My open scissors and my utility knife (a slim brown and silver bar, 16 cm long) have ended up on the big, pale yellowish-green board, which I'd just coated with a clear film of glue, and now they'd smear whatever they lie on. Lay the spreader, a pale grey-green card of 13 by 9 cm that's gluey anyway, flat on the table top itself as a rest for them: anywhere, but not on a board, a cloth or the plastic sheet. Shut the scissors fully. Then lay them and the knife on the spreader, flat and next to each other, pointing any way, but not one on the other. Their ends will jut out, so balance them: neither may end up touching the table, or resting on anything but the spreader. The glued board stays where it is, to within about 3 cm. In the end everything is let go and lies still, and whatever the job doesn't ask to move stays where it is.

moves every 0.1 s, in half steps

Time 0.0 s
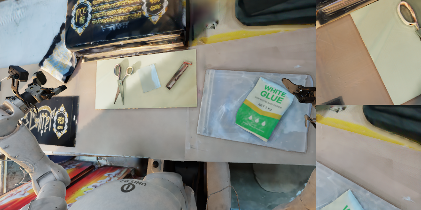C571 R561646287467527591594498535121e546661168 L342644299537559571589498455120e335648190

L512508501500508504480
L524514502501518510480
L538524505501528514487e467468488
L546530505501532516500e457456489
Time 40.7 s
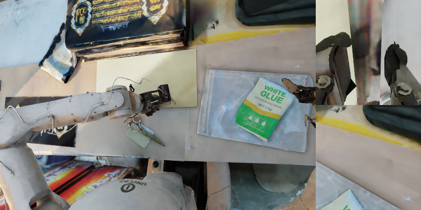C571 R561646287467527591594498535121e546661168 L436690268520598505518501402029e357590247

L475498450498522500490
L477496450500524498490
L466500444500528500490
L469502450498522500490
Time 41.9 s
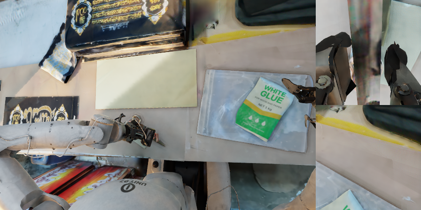C571 R561646287467527591594498535121e546661168 L419690238520598494465501406029e338589235

L473510454498520500490
L484504471498510500490
L489506479500510500490
L489510479500510500490
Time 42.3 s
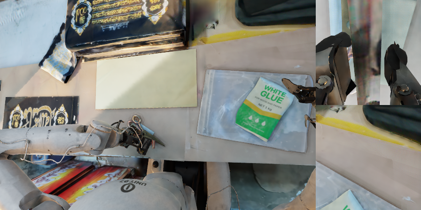C571 R561646287467527591594498535121e546661168 L415691233519598492457501410029e335590232

L489512477498510500490e487516489
L491510479498508498490e487516489
L497504486500506498490
L497504488
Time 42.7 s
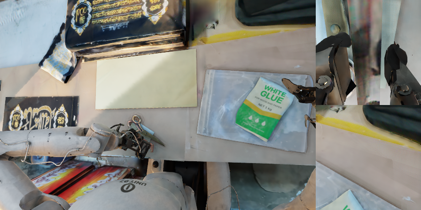C571 R561646287467527591594498535121e546661168 L413693230519598491452501412029e333592231

L493506486500504500490
L493506486500506500490
L495506486498506500490
L499504490
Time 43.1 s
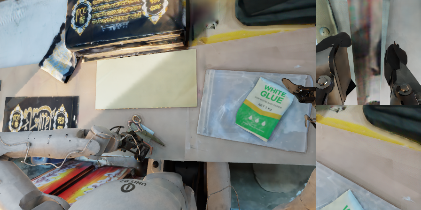C571 R561646287467527591594498535121e546661168 L412695228518598490449501414029e333593230

L500502496
hold
hold
L500506500
L498512500
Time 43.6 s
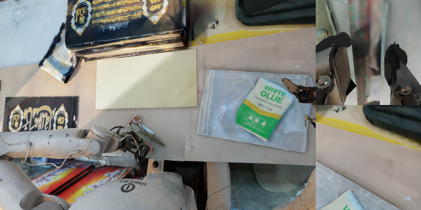C571 R561646287467527591594498535121e546661168 L412695227518598490449501414029e333593230

L498512500
L498512500
L498514500
L498514500
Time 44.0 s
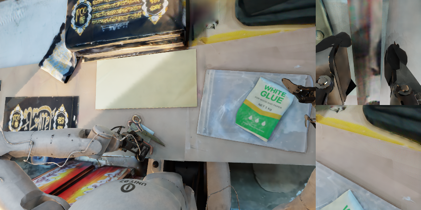C571 R561646287467527591594498535121e546661168 L411697227518598490449500414029e333594230

L500512500
L500514502
L498510500
L498510500
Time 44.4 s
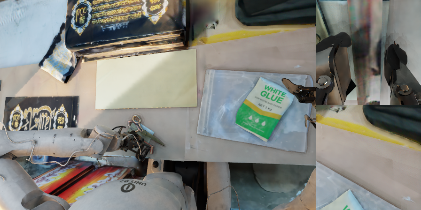C571 R561646287467527591594498535121e546661168 L411700227518598490449500414029e333595231

L500510500
L500510500
L502510500
L502510500
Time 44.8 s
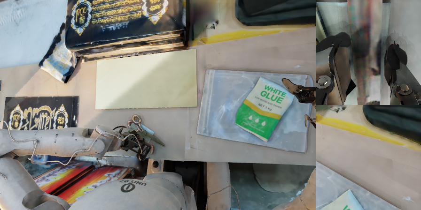C571 R561646287467527591594498535121e546661168 L411701228518598490449500414029e334596231

L500510500
L500500500
hold
L500498500
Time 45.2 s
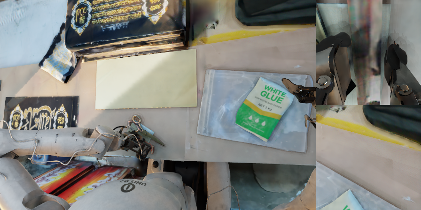C571 R561646287467527591594498535121e546661168 L411702228518598490448500414029e334596232

hold
L500500500500500500514
L500500500500500500513
L500500500500500500510
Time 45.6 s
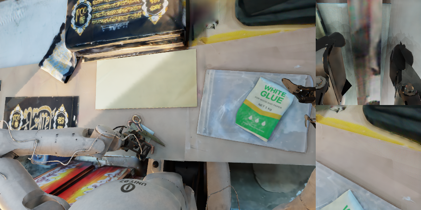C571 R561646287467527591594498535121e546661168 L411701228518598489449500414039e334596232

hold
hold
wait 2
L500488500
L500478500
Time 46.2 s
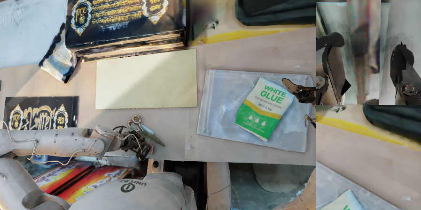C571 R561646287467527591594498535121e546661168 L411701227518598489449500414040e334596231

L504458502
L508442505500500496500
L519430511501502492500
L525428514501500492500
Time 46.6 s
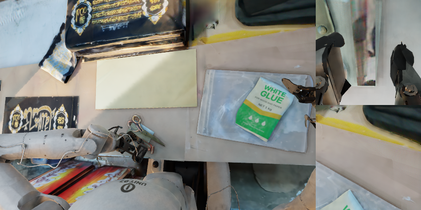C571 R561646287467527591594498535121e546661168 L412690227520597486449498414040e331590228

L535426516501500490500
L539424515499502488500e493486489
L541424517497502488500e495490492
L545426517497500486500
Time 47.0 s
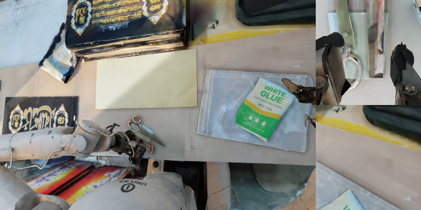C571 R561646287467527591594498535121e546661168 L419675228527595482448498414040e330587226

L527454518501500492500
L511482513
L504496506
L504496504
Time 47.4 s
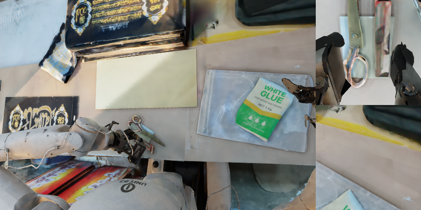C571 R561646287467527591594498535121e546661168 L421672229529594482448499414040e331585226

L504496504
L504496504
L502498502
L502498502
hold
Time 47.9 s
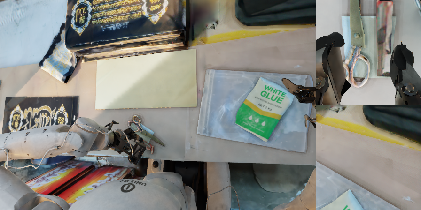C571 R561646287467527591594498535121e546661168 L422671229529594483448500414040e331585227

hold
hold
hold
hold
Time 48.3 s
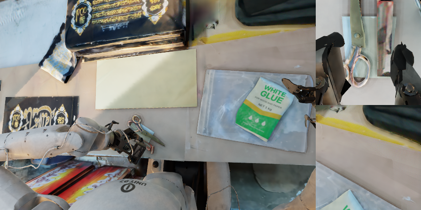C571 R561646287467527591594498535121e546661168 L422671229529594483448500414040e331585227

hold
hold
hold
hold
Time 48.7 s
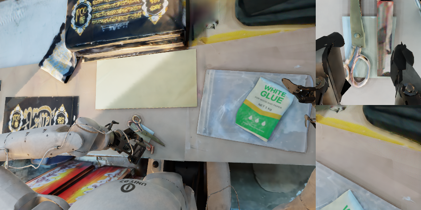C571 R561646287467527591594498535121e546661168 L422671229529594483448500414040e331585227

hold
hold
hold
hold
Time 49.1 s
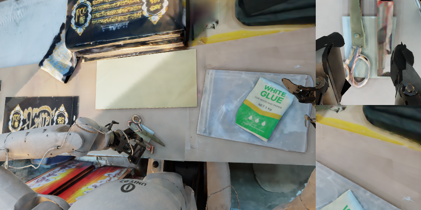C571 R561646287467527591594498535121e546661168 L422671229529594483448500414040e331585227

done
